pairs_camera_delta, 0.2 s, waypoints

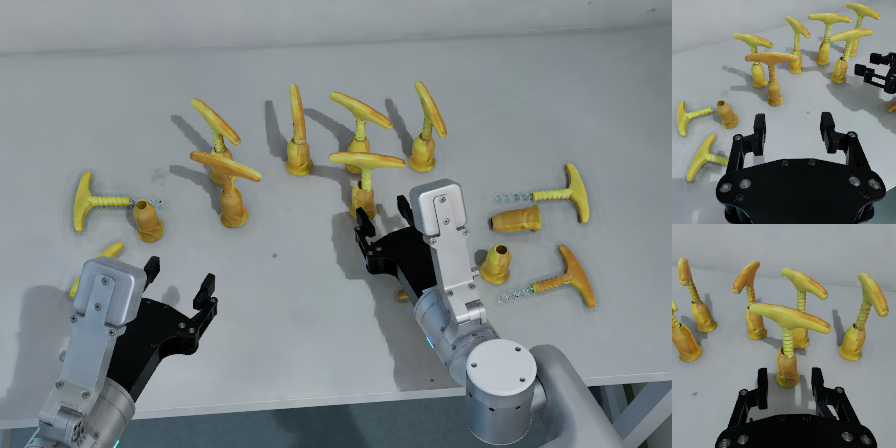R 54 -8 945, -35 -62 70, 93 -30 20, 39. L -146 54 805, 30 -62 72, 95 29 -15, 48. Camera 870, 1 -52 -85

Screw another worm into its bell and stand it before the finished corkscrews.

R: position x=+49 y=+7 z=-20 rotation rx=-2.8 ry=-3.6 rz=-13.6 grip=-1 | L: position x=+63 y=+18 z=+7 rotation rx=+0.5 ry=+3.2 rz=+3.3 grip=+1
